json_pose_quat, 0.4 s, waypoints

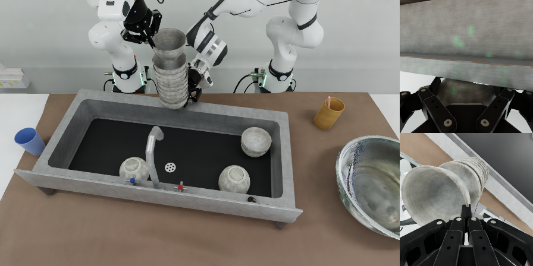R 370 -179 424, -22 23 -95, 46 -83 -31, 3. L 348 -127 135, 87 -48 -10, 48 88 -1, 85. Camera 1046 -44 895, -58 2 -81, 1 100 2
{"right": {"position": [0.370, -0.179, 0.424], "rotation": [0.142, -0.954, -0.254, 0.078], "gripper": 0.003}, "left": {"position": [0.348, -0.127, 0.135], "rotation": [0.648, 0.181, 0.720, -0.170], "gripper": 0.085}}

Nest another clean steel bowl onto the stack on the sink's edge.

{"right": {"position": [0.367, -0.180, 0.401], "rotation": [0.137, -0.954, -0.254, 0.081], "gripper": 0.000}, "left": {"position": [0.347, -0.127, 0.134], "rotation": [0.648, 0.179, 0.721, -0.170], "gripper": 0.082}}
